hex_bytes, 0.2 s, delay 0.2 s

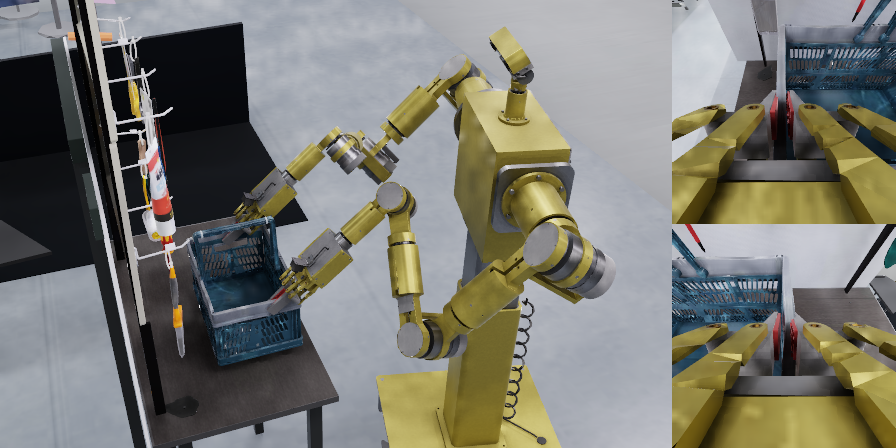R -262 1114 1573, -72 64 -27, -34 1 94, 8. L -134 1114 1315, -72 64 -26, -34 0 94, 8. Base. Camera 1283, 0 56 83, 100 0 0

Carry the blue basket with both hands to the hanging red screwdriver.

78980C8597FC7FA7FAFFF77F80A85D7FF7FD7FAFFF800800800
